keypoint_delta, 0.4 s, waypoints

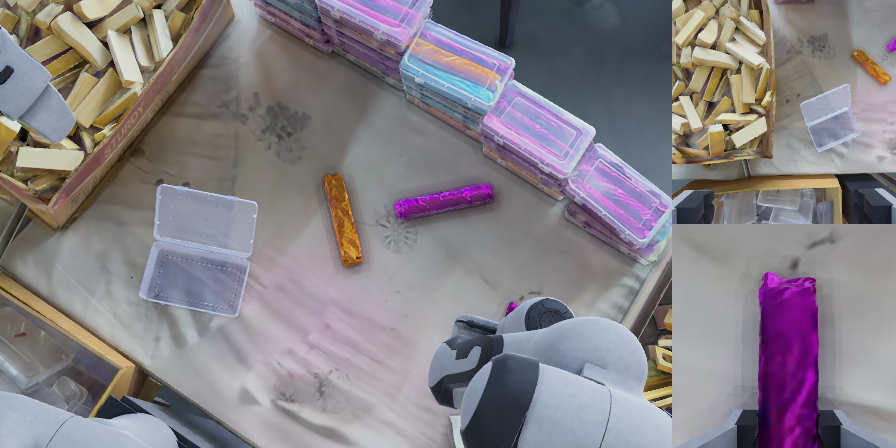R 284 1327 167, 1 100 0, 95 -1 -31, 30. L -382 874 403, 0 100 1, 83 0 -56, 78. Camera 1355, 0 96 28, 100 0 0

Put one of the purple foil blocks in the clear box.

R497491501504500498496500501 L500500500500500500500500500
